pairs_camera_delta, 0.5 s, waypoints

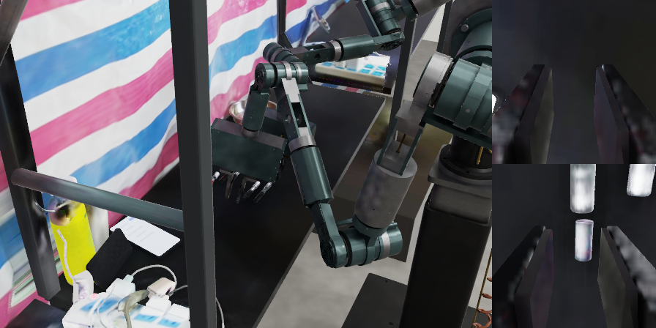R 71 18 1418, -10 81 58, -88 -34 32, 18. L -25 62 1219, -21 80 57, 95 30 -6, 17. Camera 816, 1 -84 -54

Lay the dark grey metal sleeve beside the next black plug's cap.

R: position x=-21 y=-27 z=+54 rotation rx=-2.9 ry=+27.2 rz=+17.0 grip=+1 | L: grip=+1
